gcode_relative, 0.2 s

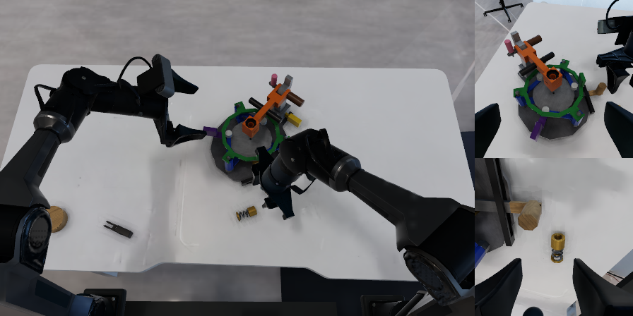R 247 -39 96, -3 26 -97, -92 -37 -7, 47. L 373 103 226, 18 -80 -58, -98 -22 -1, 99. Camera 2 1 852, 40 2 -92, 2 -100 -1

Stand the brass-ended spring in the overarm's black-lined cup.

T1 G91 G1 X-0.8 Y3.7 Z-11.5 A0.0 B0.3 C-0.2 S47.0
T2 G91 G1 X-0.1 Y0.1 Z0.3 A-0.1 B0.1 C0.4 S99.7
